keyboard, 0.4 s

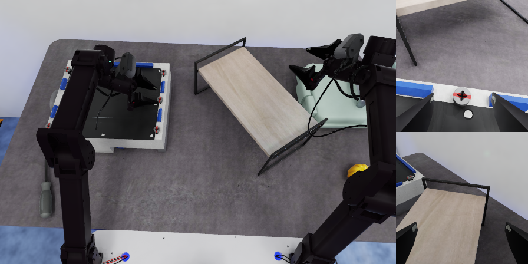R 298 554 513, -70 35 62, 67 3 74, 88. L -135 697 488, 81 59 4, 10 -6 -99, 55. Camera 861, 1 89 45, 100 -1 0

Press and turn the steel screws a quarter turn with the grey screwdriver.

R> a53 f9 s8 i1 q10 j3 L> a55 r13 s24 k24 q26 j4 z2
